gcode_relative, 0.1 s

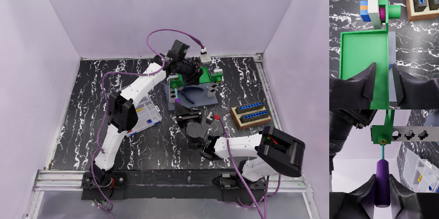R 270 -25 199, 99 13 -6, -5 -6 -100, 22. L 419 -119 196, 16 -79 -59, -98 -17 -4, 29. Camera -186 13 939, 51 2 -86, 1 -100 -2

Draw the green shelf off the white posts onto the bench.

T1 G91 G1 X0.5 Y0.3 Z0.5 A0.4 B0.0 C-0.2 S0.0
T2 G91 G1 X-0.3 Y-0.1 Z-0.8 A0.2 B-0.2 C0.0 S28.3
